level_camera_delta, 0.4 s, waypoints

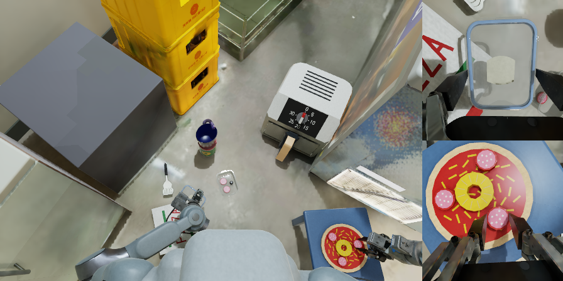R 552 1176 44, -34 93 15, 42 1 91, 33. L -98 1358 247, -8 91 40, 57 -29 77, 91. Camera 1449, -1 93 37, 100 1 0

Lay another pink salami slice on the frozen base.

R501506500500500500513 L500500500500500500459
